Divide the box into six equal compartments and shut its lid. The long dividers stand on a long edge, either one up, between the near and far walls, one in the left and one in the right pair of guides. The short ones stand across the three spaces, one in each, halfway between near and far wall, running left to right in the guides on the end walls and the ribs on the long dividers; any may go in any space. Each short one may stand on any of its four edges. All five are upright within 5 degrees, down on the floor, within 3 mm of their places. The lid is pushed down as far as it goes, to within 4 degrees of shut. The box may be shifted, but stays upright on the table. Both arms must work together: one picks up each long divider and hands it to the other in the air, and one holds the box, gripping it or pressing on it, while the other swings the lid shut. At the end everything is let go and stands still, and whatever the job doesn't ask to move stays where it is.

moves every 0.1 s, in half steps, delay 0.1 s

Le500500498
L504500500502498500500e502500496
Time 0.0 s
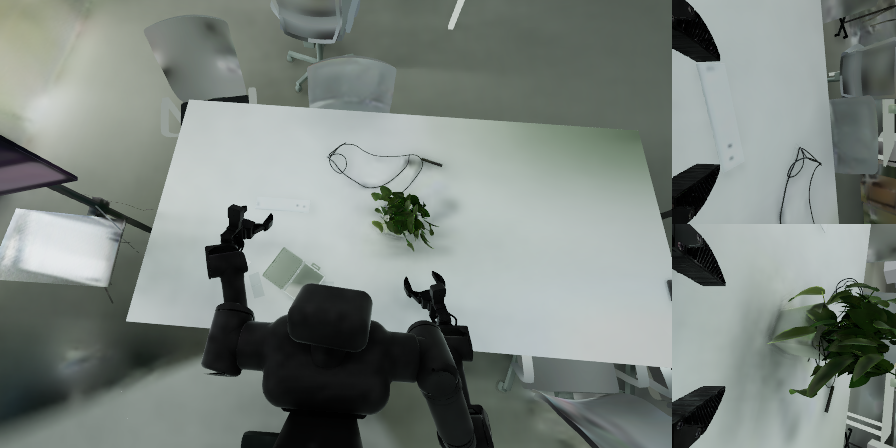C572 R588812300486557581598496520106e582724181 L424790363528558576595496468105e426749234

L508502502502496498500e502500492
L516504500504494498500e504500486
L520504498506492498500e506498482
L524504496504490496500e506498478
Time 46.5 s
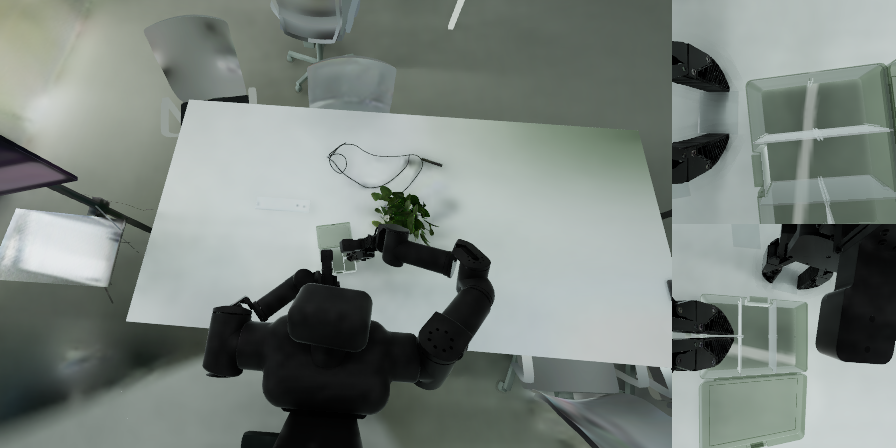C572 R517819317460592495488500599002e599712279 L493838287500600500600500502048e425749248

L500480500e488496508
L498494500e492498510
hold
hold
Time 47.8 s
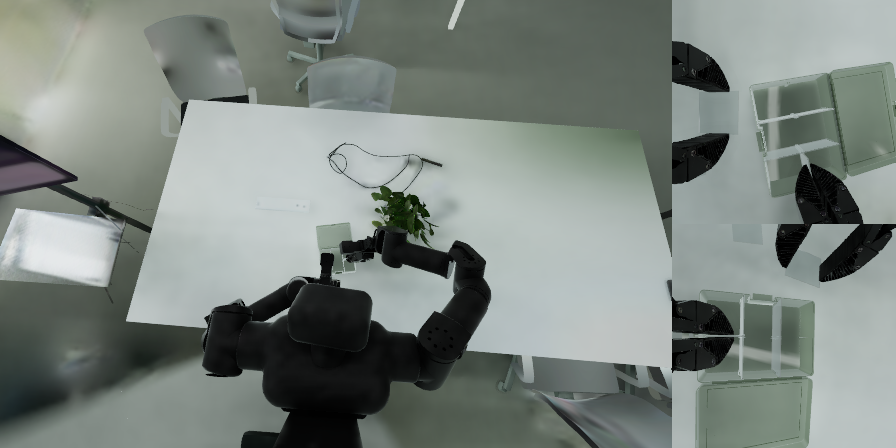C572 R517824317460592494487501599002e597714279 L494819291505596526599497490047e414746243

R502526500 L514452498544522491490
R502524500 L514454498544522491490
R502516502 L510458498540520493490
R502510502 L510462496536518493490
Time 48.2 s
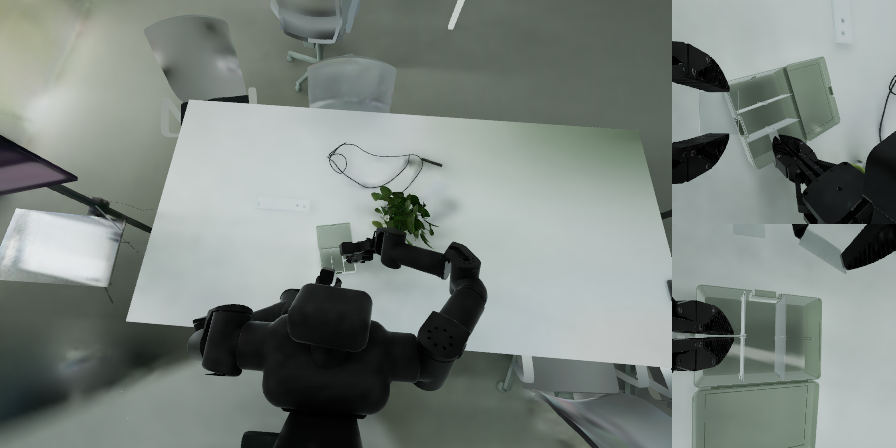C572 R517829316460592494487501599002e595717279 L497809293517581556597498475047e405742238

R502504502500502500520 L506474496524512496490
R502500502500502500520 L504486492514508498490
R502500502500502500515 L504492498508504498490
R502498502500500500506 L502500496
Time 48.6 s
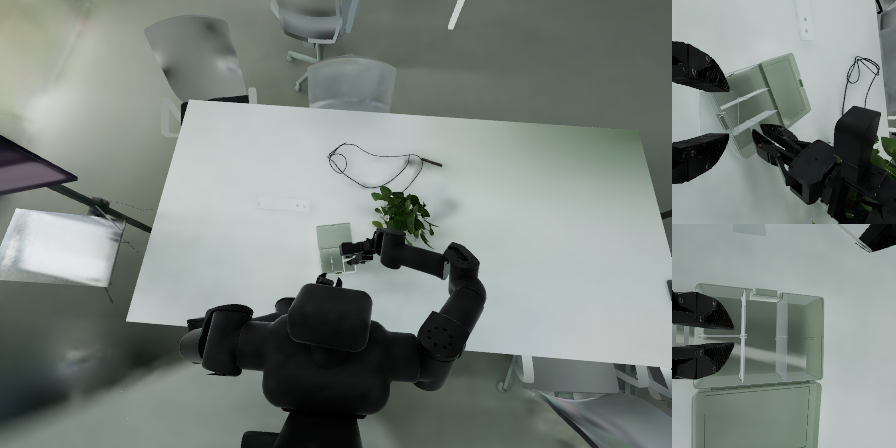C572 R517830316460592495488501599017e595717279 L498804293524571567594500467047e401740237

R502480500
R502462502
R496448500496504502500
R492442498492506502500
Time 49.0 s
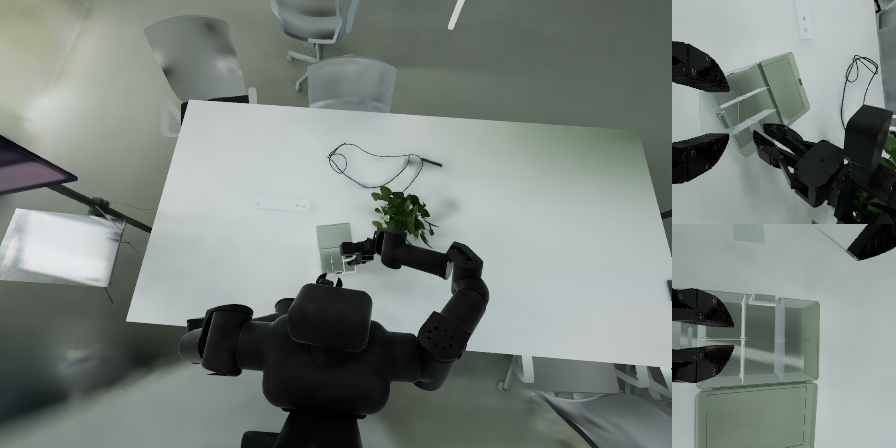C572 R517825315460592494488502599020e596715279 L498804293524570567594500466047e401739237

R486440486478512502500
R480438478466520505500e500496502
R474442477460524507500e492506504
R465444467454528507500
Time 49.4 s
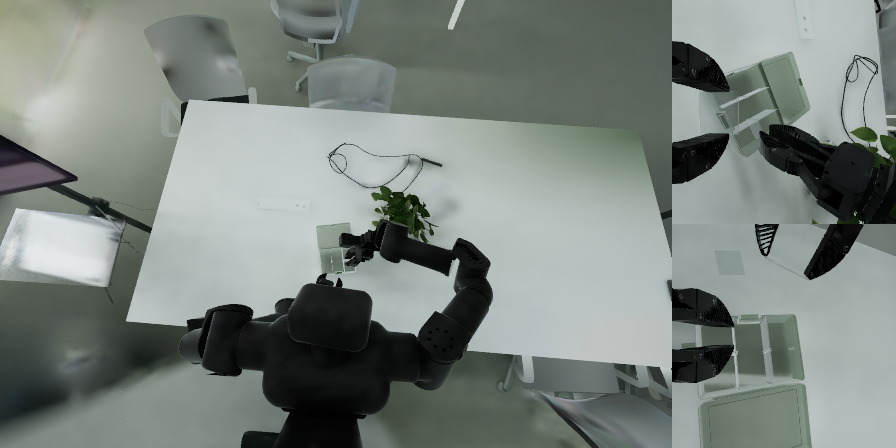C572 R514813311457588480499522598020e598713280 L498804293524570567594500466047e401739237

R467448467452528505500
R467448469454528507500
R471452471456526507500
R473456471458524505500
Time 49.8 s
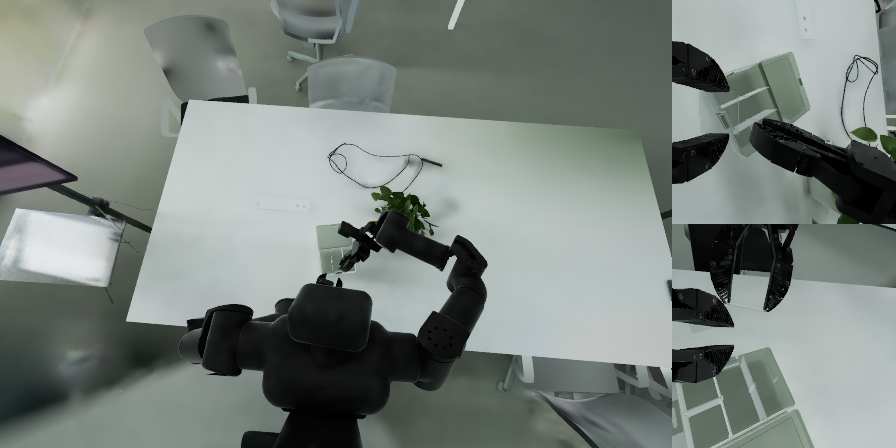C572 R507802302447575460516555582020e594714282 L498804293524570567594500466047e401739237

R480468482470518503500
R486480490480514502500
R494490496490508502500
hold
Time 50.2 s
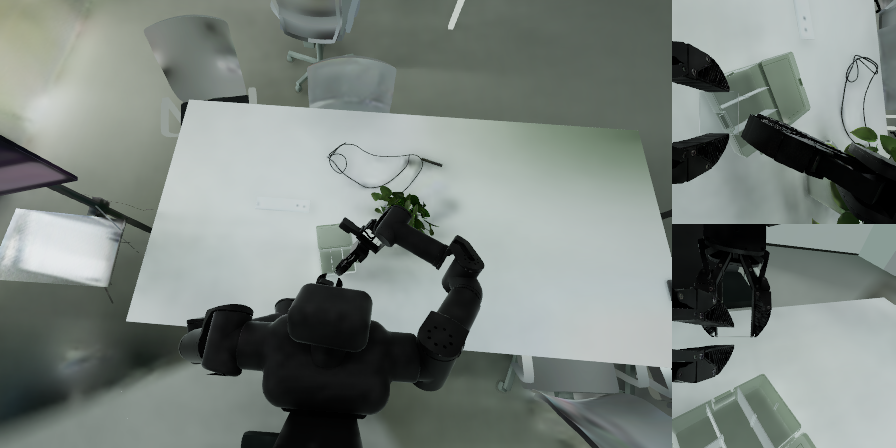C572 R504796298440565453523571567020e592716282 L498804293524570567594500466047e401739237

hold
hold
R488508494
R476520486
R470524481500500500495
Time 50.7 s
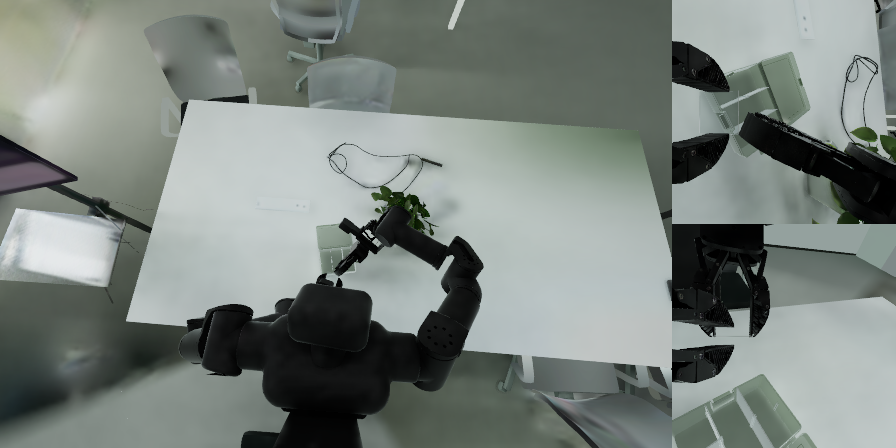C572 R502798297440564453524571566020e592717282 L498804293524570567594500466047e401739237

R474524481500500500495
R484514488498500500481
R494504496498500500484
R500500500500500500491
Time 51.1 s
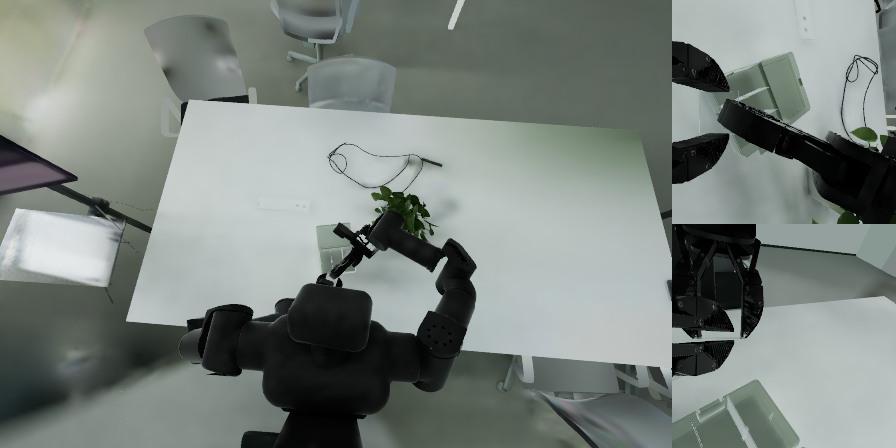C572 R498801294440564453524571566006e589720281 L498804293524570567594500466047e401739237

R498498496
R498498496
R498498496
R498496498
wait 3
L498500500500500502518
L498500500500500502518
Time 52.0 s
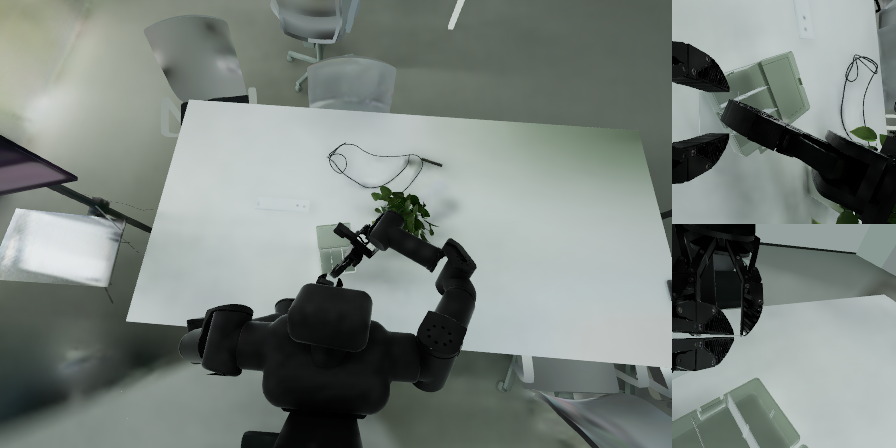C572 R498801294440564453524571566002e589720281 L498804293524570567594500466049e401739236

L496490490500500500513
R504506506 L494478482500500498505
R500510512512494498500 L495472470500506502500
R496512520520490496500 L495470466500512504500
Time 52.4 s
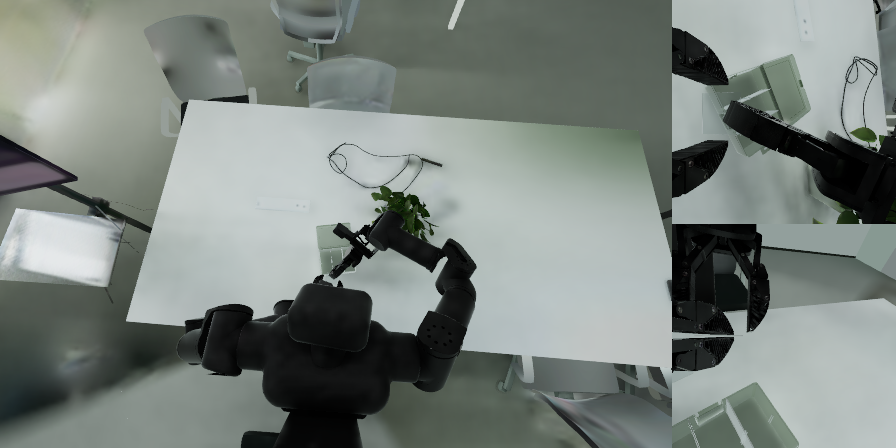C572 R498801294440565453523570567002e589720281 L497802290524571567594500466063e399738236

R489512526532482497500 L503482470500526510500
R485516534542476497500 L508496478500538516500
R483516536546474495500 L514504490502546518500
R481516536546472495500 L514510494504550520500
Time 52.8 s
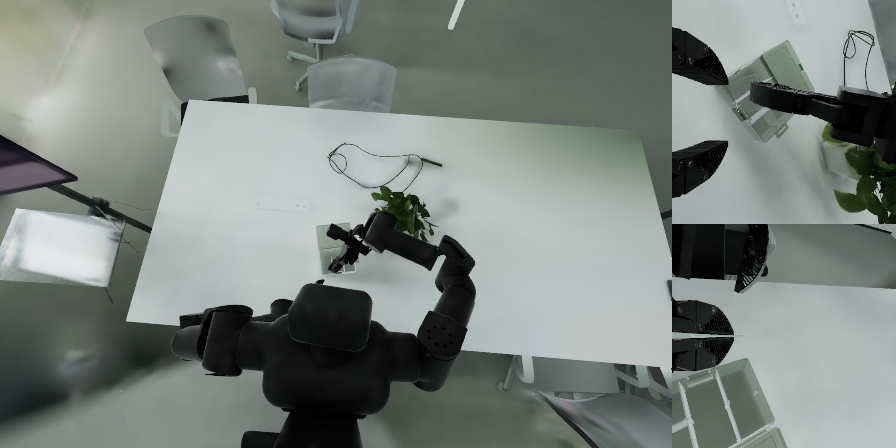C572 R496805301448577464515550585002e588718283 L497800284531574560584508446063e396736241

R481516536548472495500 L516512494504552522500
R481518536548472495500 L516512494502552522500
R483518530542474495500 L518512496502552522500
R485522526536478495500 L520510498504552520500
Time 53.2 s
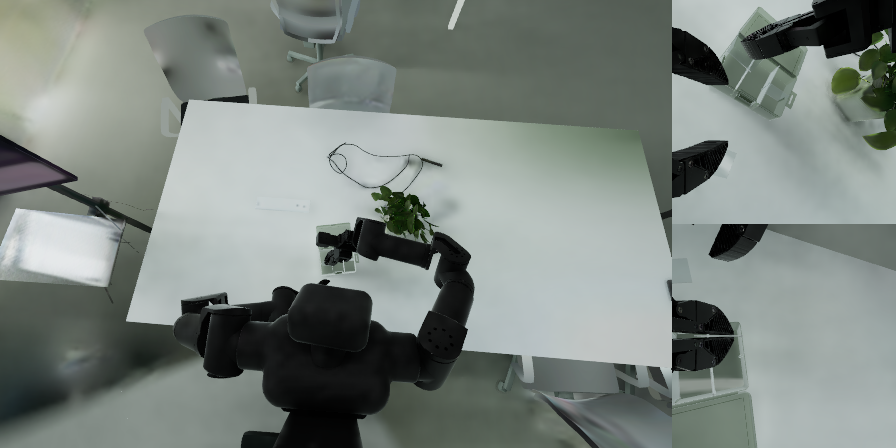C572 R492808310457589484498517599002e586716286 L500804281539579547555521419063e397735253

R490528516524484498500 L520510496504552520500
R494532506514490498500 L518512496504552522500
R500522504506496498500e494514492 L520512496504554522500
R500510498e498512492 L518514498504554520500
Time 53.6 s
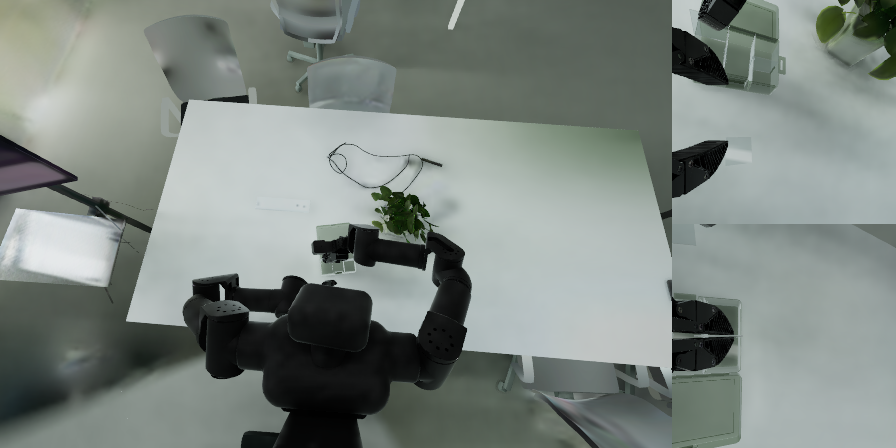C572 R491813314460591495488501599002e584717287 L503808279541585532517527405063e403735268

L516514498504554522500
L514514498506552522500
L516514498506552522500
L510518498504554524500
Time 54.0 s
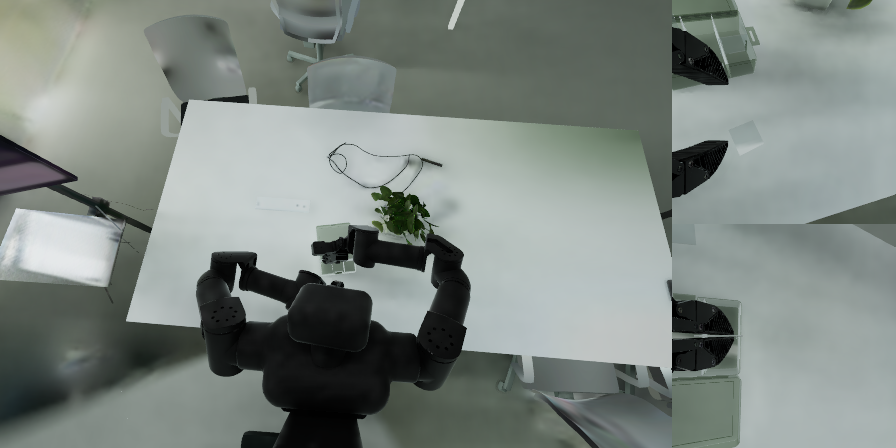C572 R491814313460591494488501599002e583718286 L507811276537591517476527407063e416729287

L512516500504554522500
L512516502506554522500
L512518500506554522500
L512518500504554522500
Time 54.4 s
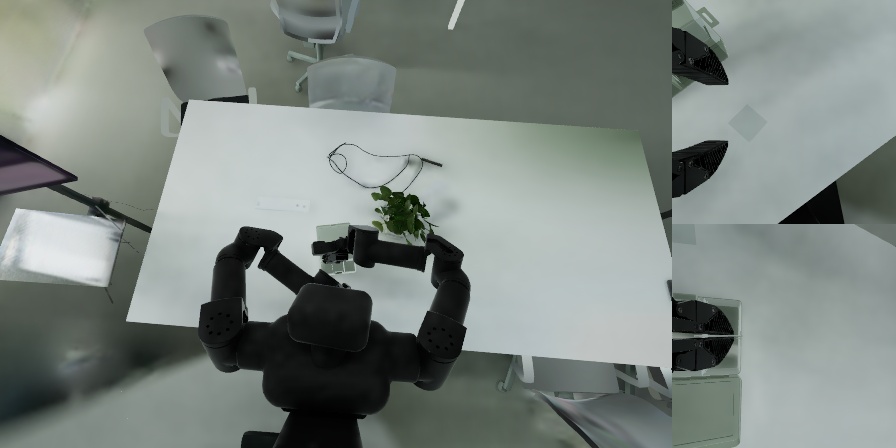C572 R491814314460591494488501599002e583718286 L509815274526596505439521424063e435717303

L508518502504554522500
L508518504506554522500
L508520504506552522496e526518487
L506522492502548522500
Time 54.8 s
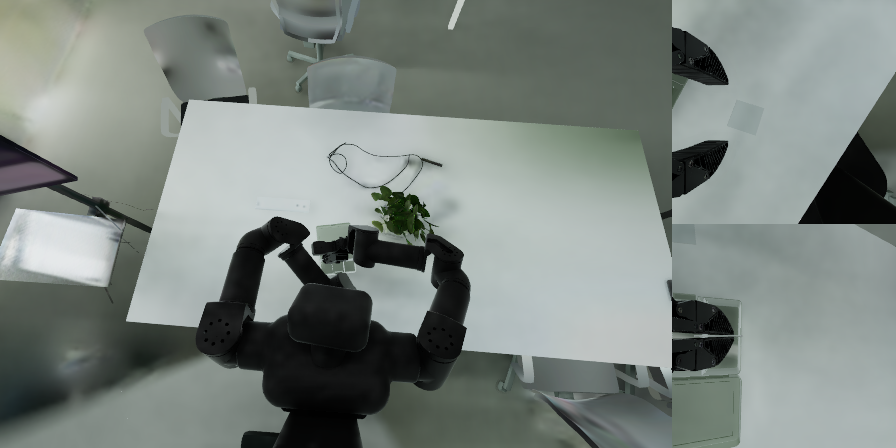C572 R491814314460591494488501599002e583718286 L512819273512599501412511454063e453707308

L504530484500538518500
L504536490500528512500
L502524490500514506500
L500508496e494514492
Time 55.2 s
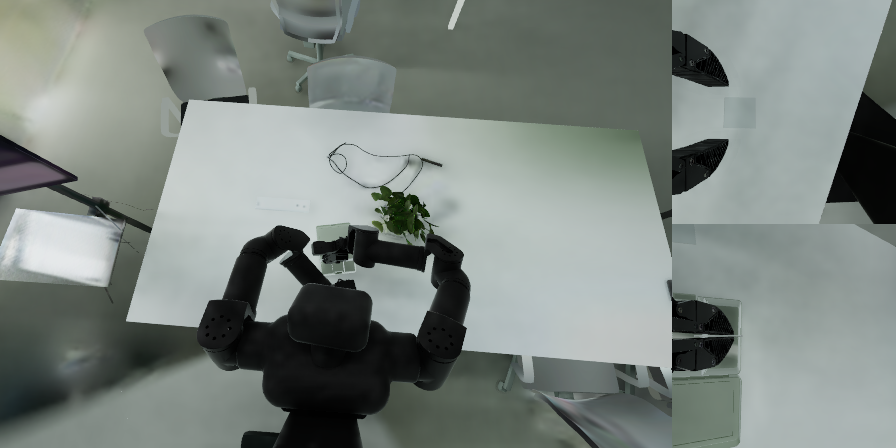C572 R491814314460591494488501599002e583718286 L513824272500600500402500478060e453715304

L500500496
hold
hold
hold
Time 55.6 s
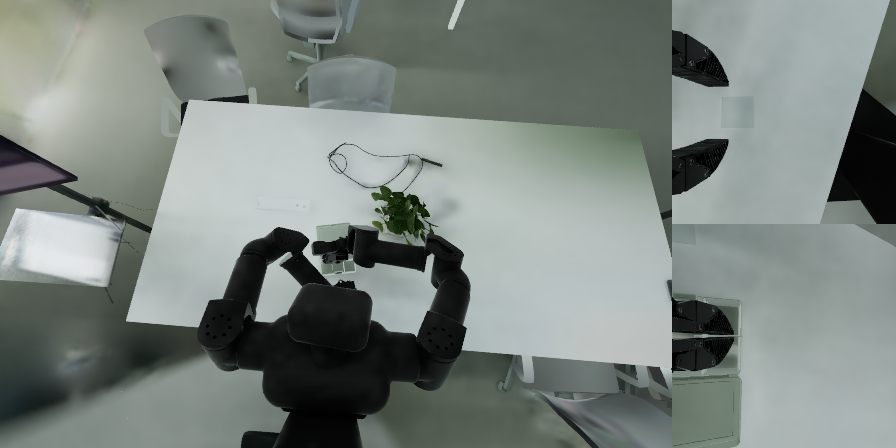C572 R491814314460591494488501599002e583718286 L513825272500600500402500479060e452717303

R498502500500502500500 L502520498
R496504498500504500500 L502538500
R496508498 L498544498
R496510498 L500542498e479540472
R498510500 L500538496e475542470
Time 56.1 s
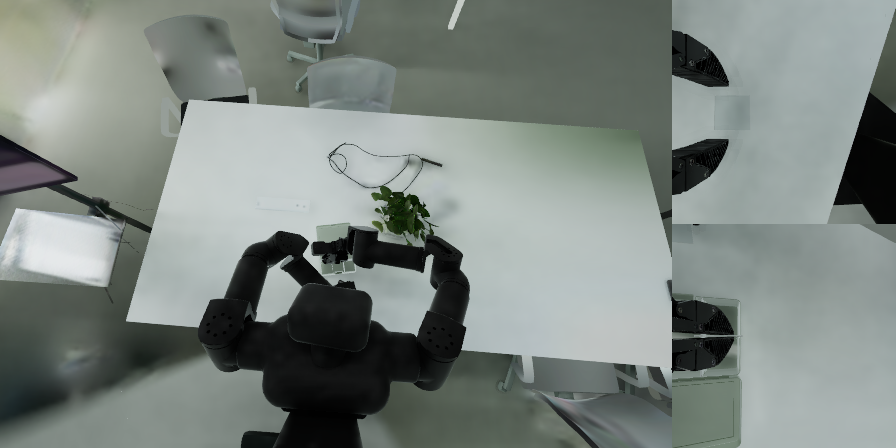C572 R490815314459591495489501599002e583719286 L514831272500600501402500479060e452720300

R500510500 L496536494
R500510498 L500522496
R500510498 L500512500
R502508498 L502508498e478524480
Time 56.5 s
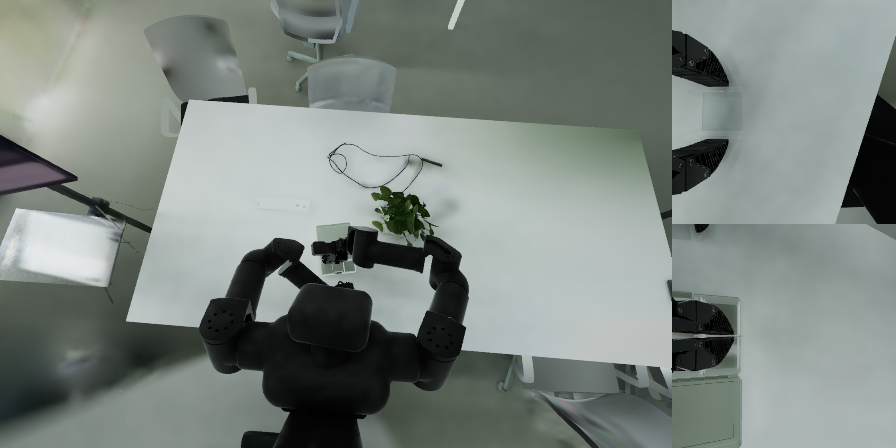C572 R490817314459591495490501599002e582720285 L513837272500600500402500478060e449726296

R504508498 L502506498e474528477
R506508498 L498510494
R510508500 L502506498
R508506500 L500502500500500500492
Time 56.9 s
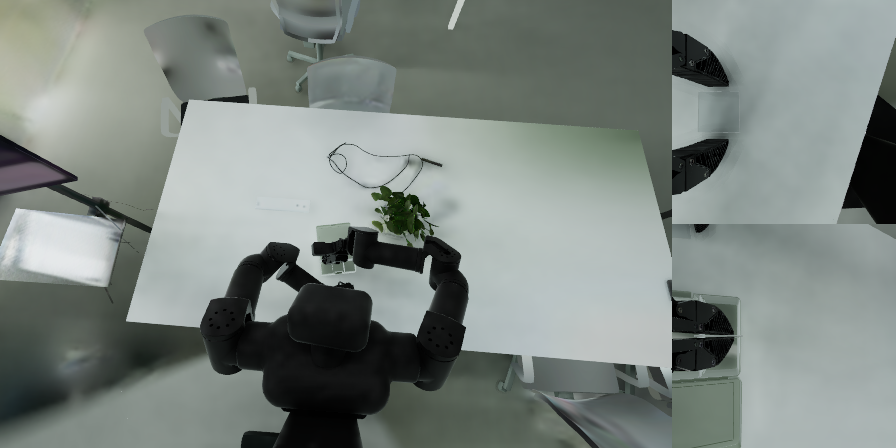C572 R490818314459591495489501599002e582720285 L513839272500600500402500479060e446730293

R504504498 L502498498500500500492e482514486
R502504498 L502496498500500500480e478518482
R502504498 L498498496498498500484
L502498498498500498489
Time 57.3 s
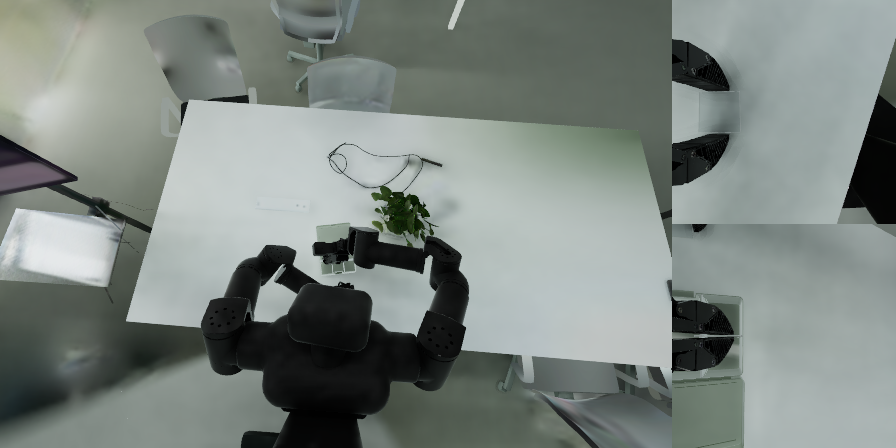C572 R491818314459591495490501599002e583720285 L513838272500600500402500479048e444732291

L500500498500500498493
L500484500500500500493
L500470500500500500493
L502478504e486502498
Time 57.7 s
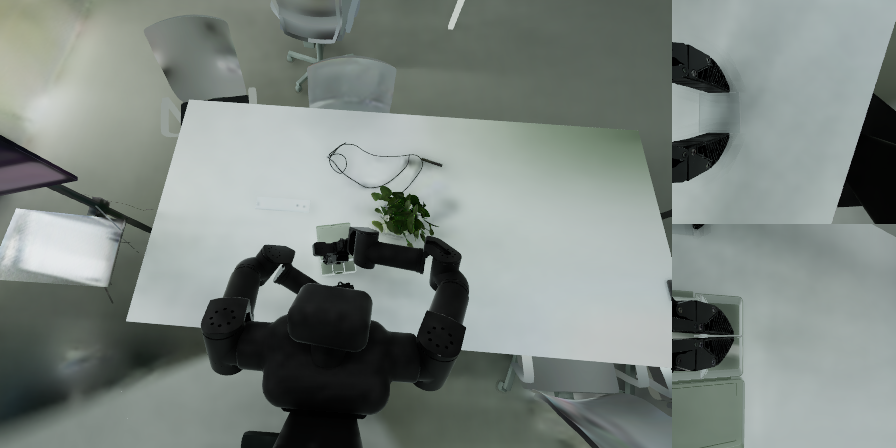C572 R491819314459591495490501599002e583720285 L513836271500600500402500479046e443732291

L502492504e490506494
L500500496
hold
hold
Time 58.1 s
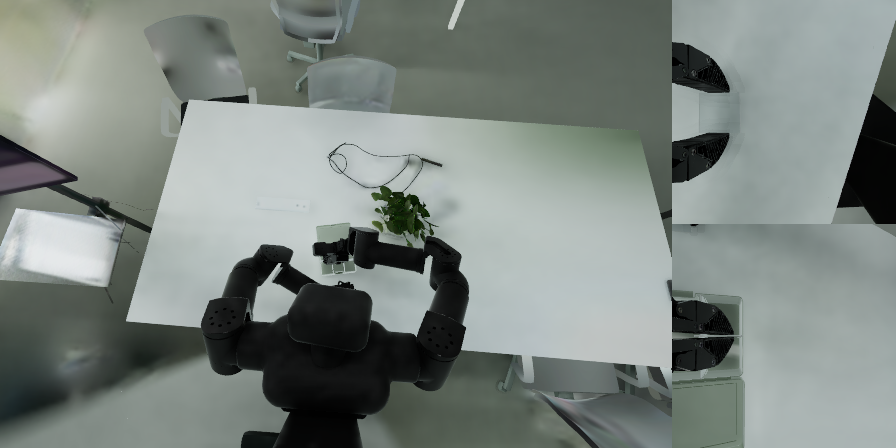C572 R491819314459591495490501599002e582720285 L514835272500600500402500479046e441731291

R500506500 L498484498
R500512500 L496468500498498500490
R500516498 L490454510494488492490
R498516498 L482448518490478488490e424492501
R498516498 L467454527484466482490e396492488
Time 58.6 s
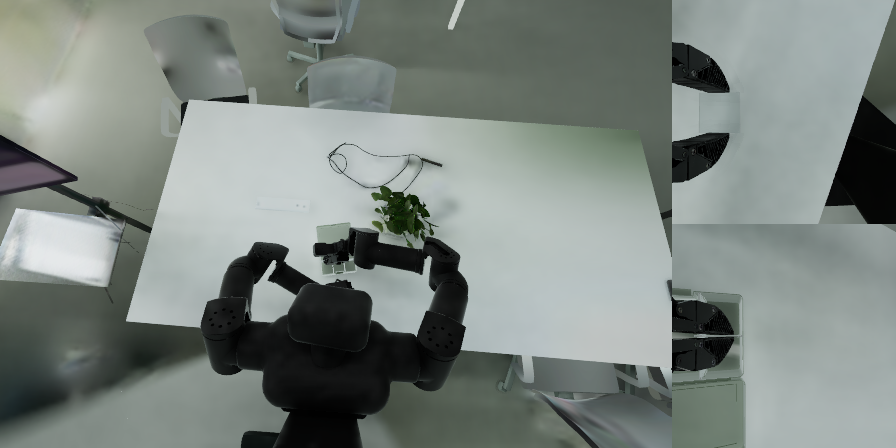C572 R492821314459591495490501599002e582721284 L512828272503600497404502473046e435730292

R498518498 L463460527480460476490
R500522498 L455466529478456476490
R500524498 L459466527478454476490
R500524498 L455466529478454476490
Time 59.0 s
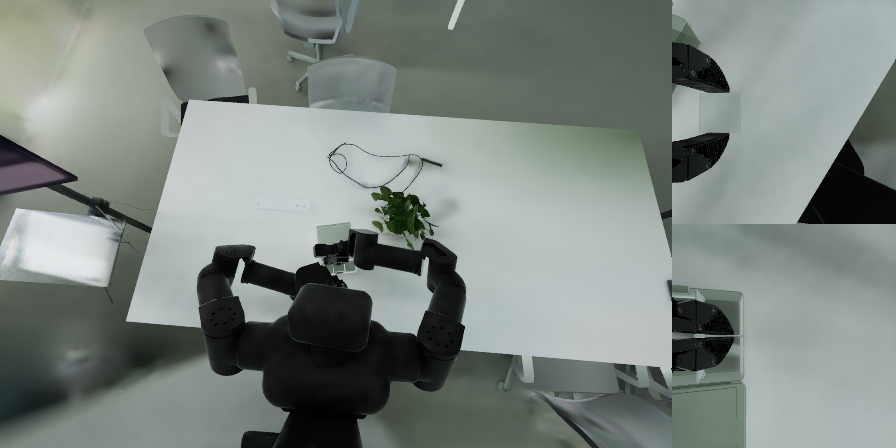C572 R492825314459591495490501599002e581722284 L504820277522596485417510445046e412727288

R498522498 L455466531478456476490
R498514498 L453466535480454476490
R498508498 L455466535480454476490
R498502500500498500520 L453468531478454476490
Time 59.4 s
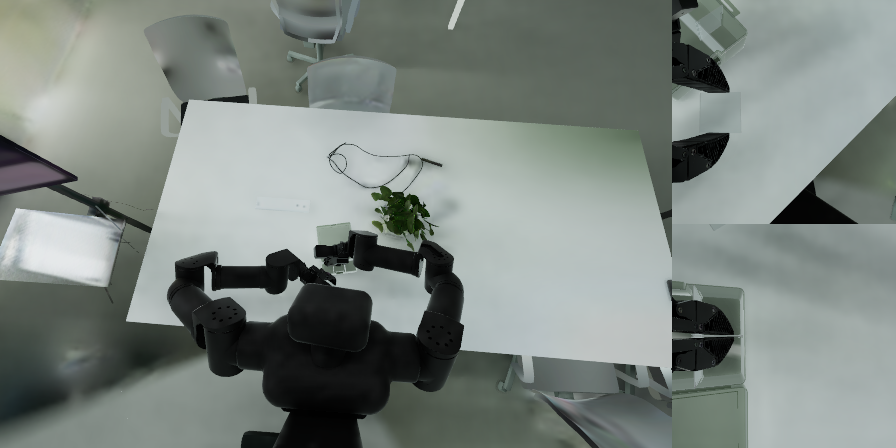C572 R492829314460591495490501599002e579724283 L495813283544587480442511419046e392720277

R498500500500498500520 L453468533478454476490
R498500500500500500515 L451474533480458480490
R496498500500500500506 L455476531482462482490
R496480500 L466482521488472486490
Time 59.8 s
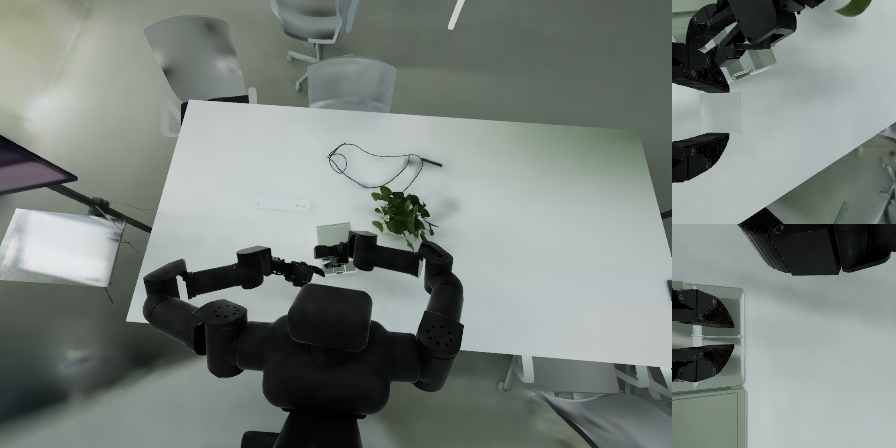C572 R492830313460591495489501599019e579724283 L486806289564575484472504404046e380712268

R498462500 L474492515492482492490
R498450500504496504500 L490496506496490496490
R500446500506492506500 L496500504
R500450492510480510500
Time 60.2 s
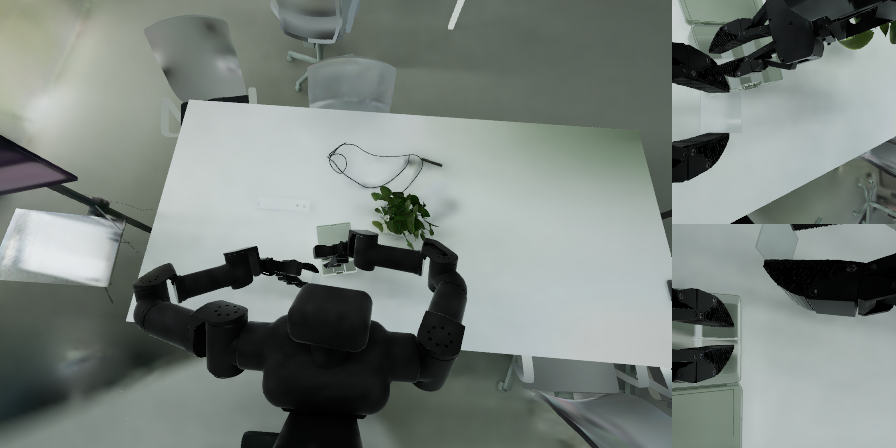C572 R491822313459591495487499599020e582721284 L482804292570571488483500401046e377709264

R500456488514470514500
R502466476518460518500
R501470474522456520500
R505472470522456520500e540486481
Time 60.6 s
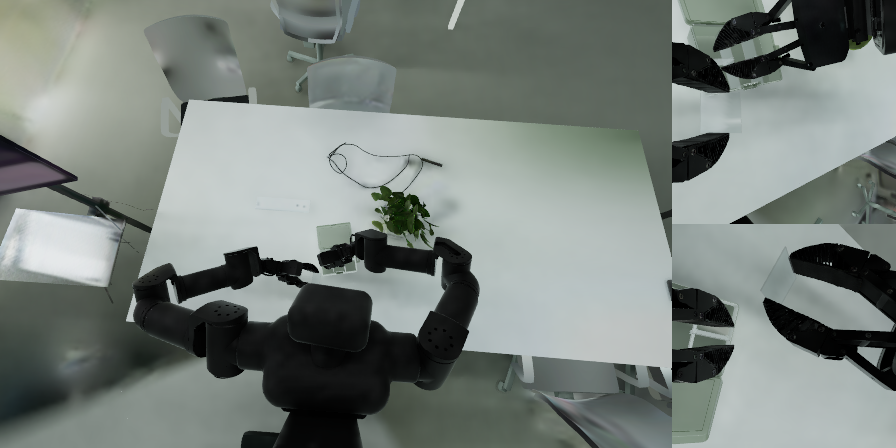C572 R490813310449586495465484592020e590716283 L482804292570571489484500401046e377709264

R503472470522454520500e534488481
R501472470520456520500
R503474474520456520500
R506474480522456520500
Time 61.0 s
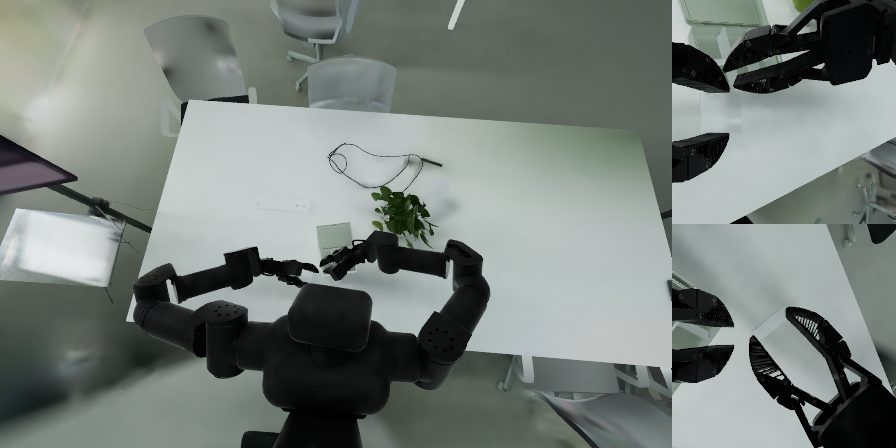C572 R489807303438578490440462571020e596713281 L482804292570571489484500401046e377708264

R506474480522456520500
R504474478522456522500
R504474480522456520500
R502474480520458518500
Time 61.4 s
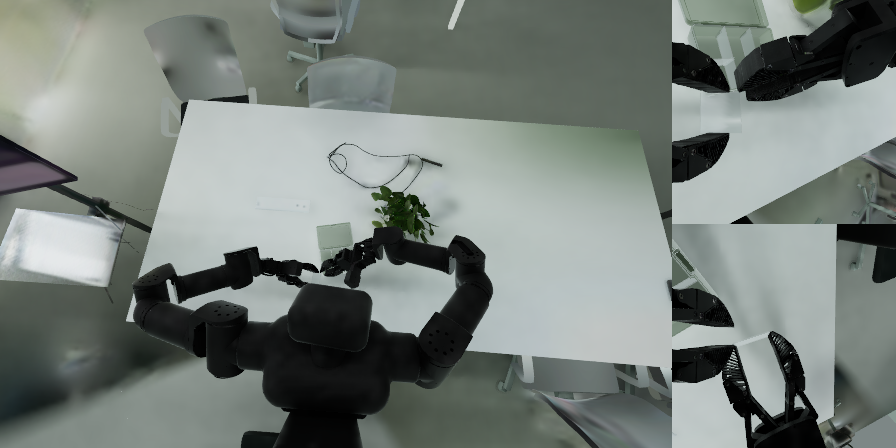C572 R490801298432570480429442540020e597710283 L482804292570571489484500401046e377708264

R500474484520462518500e488498510
R500482490514474514500e492502506
R496484494508484510500
R496492498504492504500
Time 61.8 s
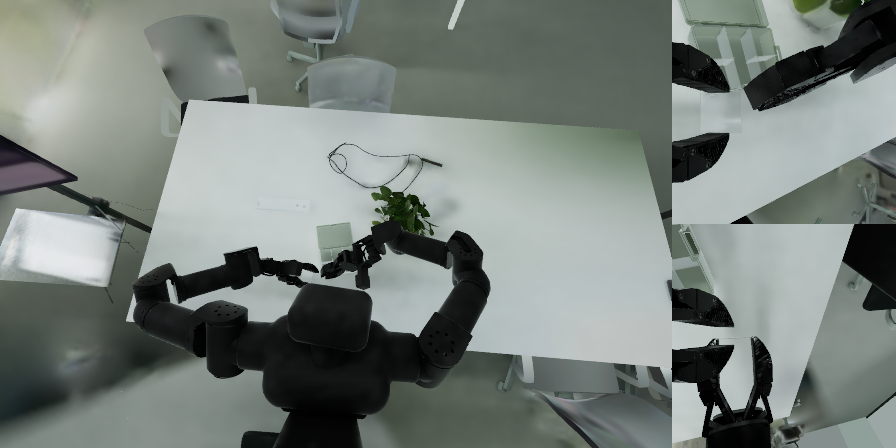C572 R490797294430565471429431515020e595709285 L482804292570571489484500401046e377708264

R496496504
R498498504
R498498502
R498498502
R498496502
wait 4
R486512494
R472524489
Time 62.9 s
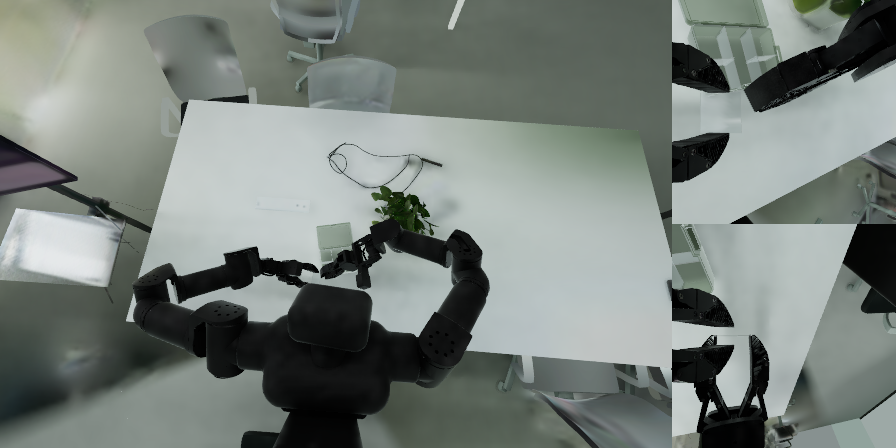C572 R489797294430565471430430512020e594709286 L482804292570571489484500401046e377708264

R468530483500498500495
R470530483500500500495
R484520488500500500481
R498508492500500500483
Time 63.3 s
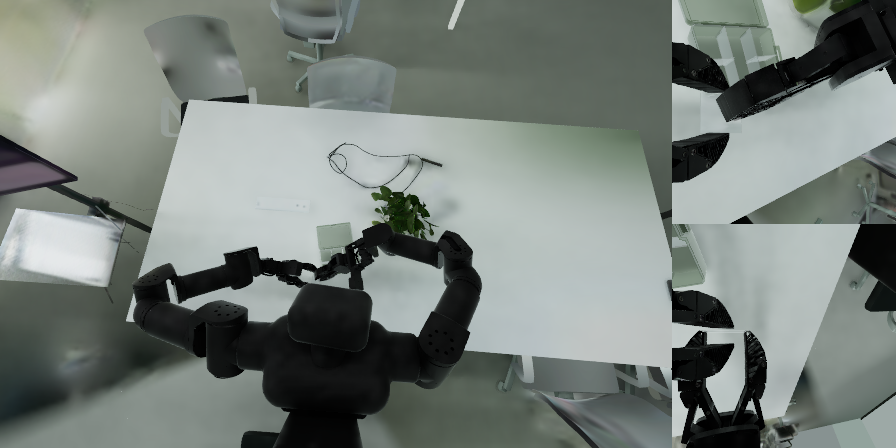C572 R483801292430565471430429512014e590713286 L482804292570571489484500401046e377708264

R500502498500500500491
R496498498
R496498498
R496498498
R498498498
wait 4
L498500500500500500519
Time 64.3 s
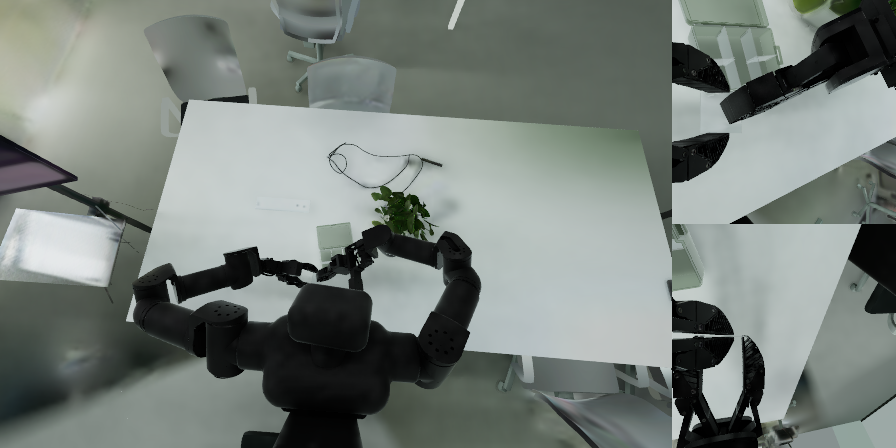C572 R483802292430565471430430512002e589713286 L482804292570571489484500401046e377708264

L498500500500500500519
L490490502500500500514
R506506502 L482480502500502500506
R510506508496508494500 L474474511496496498500
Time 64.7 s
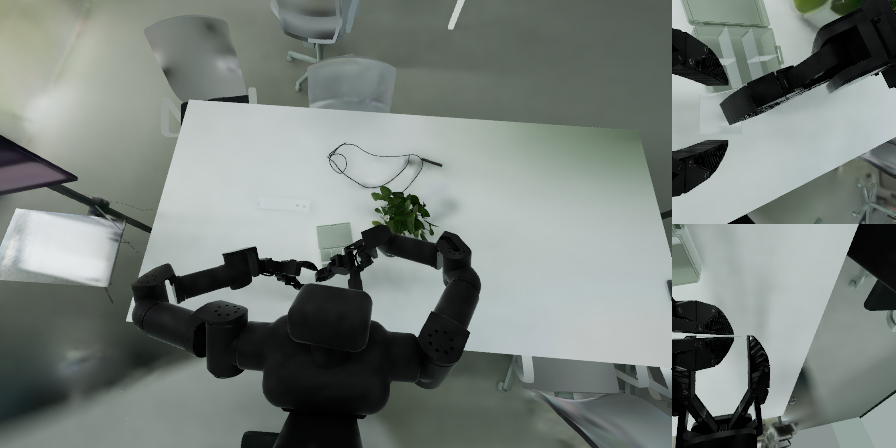C572 R482801291429564471431429512002e590713286 L480803292570571488484500401063e376707264

R514508514492518490500 L470470521494490498500
R520510522488530484500 L477484534486478498500
R525510526484538478500 L491496542480468496500
R529508527482542478500 L499512552474462497500
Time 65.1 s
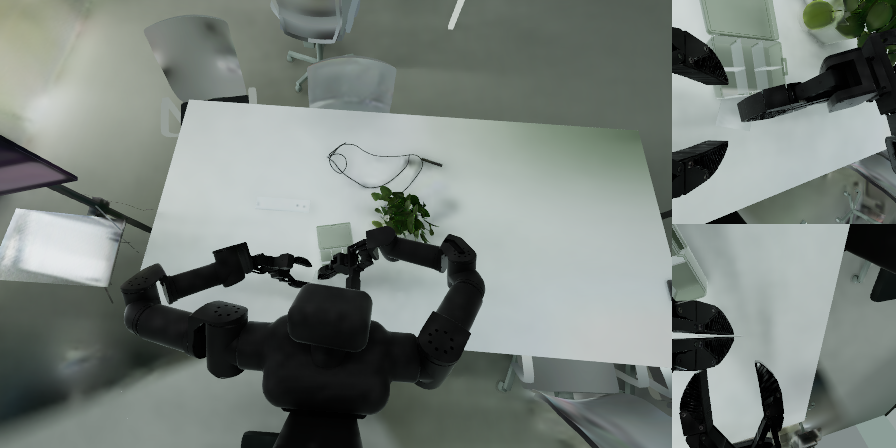C572 R485803295431569478427437529002e593713283 L476799296572568491496491400064e374704263

R529508527480544478500 L507520554470458495500
R529510527480546476500 L509524556472456495505
R527508527482546478500 L507524554470456495505
R527508525482544478500e512514476 L507522554470456495505
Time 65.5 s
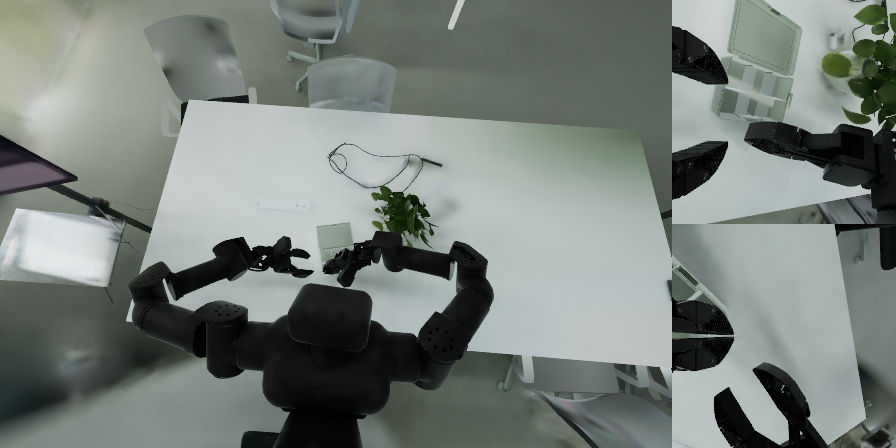C572 R491805302439578489434456561002e599713278 L477803307576564500526470408066e377708265

R529510527480544476500e504516482 L505522556470454495500
R525506530480546478500 L507524554470456495500
R525506530482544478500 L507524554470456495500
R523506528482544478500 L507522554470454495500
